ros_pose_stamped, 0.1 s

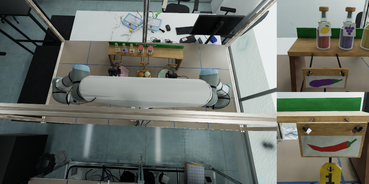R 466 -342 135, 93 -3 -36, -3 -100 -1, 62. L 447 321 247, 92 -3 -39, -3 -100 1, 62. Camera -233 23 1540, 29 2 -96, 4 -100 -1
right_pose: {position: {x: 0.4662, y: -0.3419, z: 0.1349}, orientation: {x: 0.825, y: -0.015, z: 0.565, w: 0.007}}
right_gripper: {position: 0.0625}
left_pose: {position: {x: 0.4471, y: 0.3213, z: 0.2471}, orientation: {x: 0.834, y: -0.009, z: 0.551, w: 0.011}}
left_gripper: {position: 0.0617}

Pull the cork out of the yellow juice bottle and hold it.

right_pose: {position: {x: 0.4650, y: -0.3405, z: 0.1355}, orientation: {x: 0.824, y: -0.015, z: 0.566, w: 0.007}}
right_gripper: {position: 0.0617}
left_pose: {position: {x: 0.4471, y: 0.3213, z: 0.2470}, orientation: {x: 0.835, y: -0.009, z: 0.551, w: 0.010}}
left_gripper: {position: 0.0618}
